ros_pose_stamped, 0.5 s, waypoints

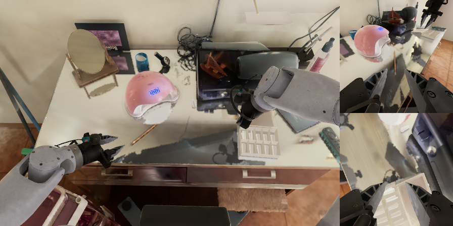R 488 -202 72, 17 22 -96, 90 -44 6, 42. L 384 225 72, 57 -62 -54, -73 -68 0, 39. Camera 13 5 860, 53 5 -84, 3 -100 -4
right_pose: {position: {x: 0.4880, y: -0.2021, z: 0.0716}, orientation: {x: -0.837, y: -0.528, z: -0.132, w: 0.049}}
right_gripper: {position: 0.0419}
left_pose: {position: {x: 0.3842, y: 0.2254, z: 0.0717}, orientation: {x: 0.806, y: -0.351, z: 0.436, w: 0.192}}
left_gripper: {position: 0.0394}

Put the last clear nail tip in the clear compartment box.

right_pose: {position: {x: 0.5233, y: -0.1425, z: 0.0649}, orientation: {x: -0.916, y: -0.345, z: -0.202, w: 0.037}}
right_gripper: {position: 0.0353}
left_pose: {position: {x: 0.3841, y: 0.2253, z: 0.0715}, orientation: {x: 0.806, y: -0.350, z: 0.436, w: 0.193}}
left_gripper: {position: 0.0398}
